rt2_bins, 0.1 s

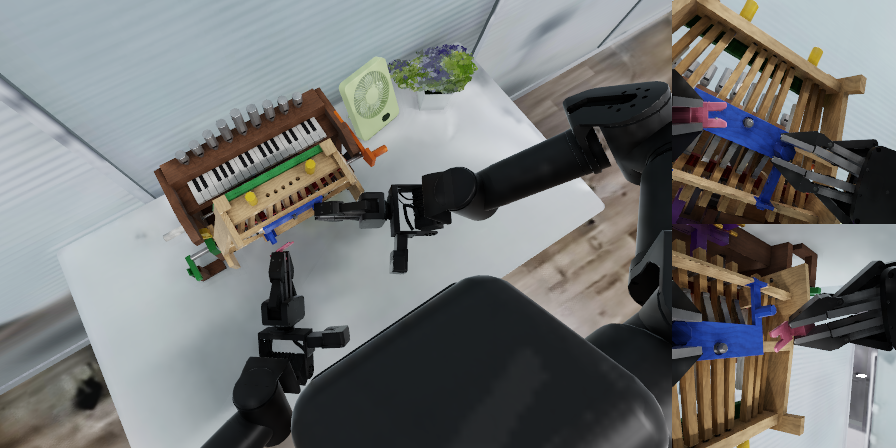R 386 -77 166, 50 87 3, -8 2 100, 19. L 348 40 153, 84 -45 31, 10 -43 -89, 12. Camera 163 28 848, 26 -16 -95, -52 -85 0

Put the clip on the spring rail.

0 128 128 128 128 128 128 255 131 126 129 128 127 128 255
